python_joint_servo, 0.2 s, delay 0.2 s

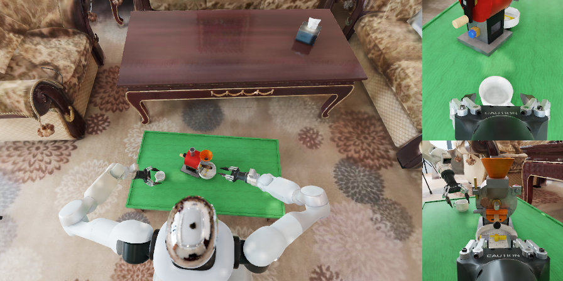R joints 12 40 -93 80 69 32 -24, 490 -79 309, 31 89 -35, 94 -33 0, 35. L joints 28 -25 31 -71 -34 -9 52, 447 305 229, 22 -68 -70, -95 -30 -1, 86. Camera -85 -34 1651, 51 2 -86, 8 -100 2
right.servo_j([0.204, 0.699, -1.627, 1.393, 1.210, 0.562, -0.427])
right.gripper.move(0.035)
left.servo_j([0.486, -0.438, 0.542, -1.247, -0.596, -0.163, 0.902])
left.gripper.move(0.086)

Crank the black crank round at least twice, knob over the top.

right.gripper.move(0.034)
left.servo_j([0.482, -0.353, 0.522, -1.304, -0.631, -0.155, 0.925])
left.gripper.move(0.088)
